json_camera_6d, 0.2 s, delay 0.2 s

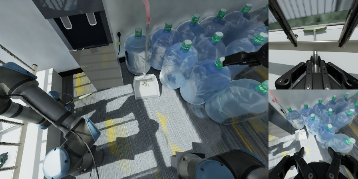R 380 -95 417, 7 -2 100, 100 3 -7, 88. L -813 235 908, -73 62 27, -41 -72 56, 23. Camera 1065, -5 -47 -88
{"right": {"position": [0.380, -0.095, 0.417], "rotation": [0.026, -0.999, -0.020, 0.997, 0.027, -0.066], "gripper": 0.088}, "left": {"position": [-0.813, 0.235, 0.908], "rotation": [-0.545, -0.296, -0.784, -0.406, -0.725, 0.556], "gripper": 0.023}}

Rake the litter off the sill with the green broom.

{"right": {"position": [0.380, -0.095, 0.417], "rotation": [0.026, -0.999, -0.020, 0.997, 0.027, -0.066], "gripper": 0.088}, "left": {"position": [-0.795, 0.325, 0.862], "rotation": [-0.536, -0.269, -0.800, -0.463, -0.699, 0.545], "gripper": 0.000}}
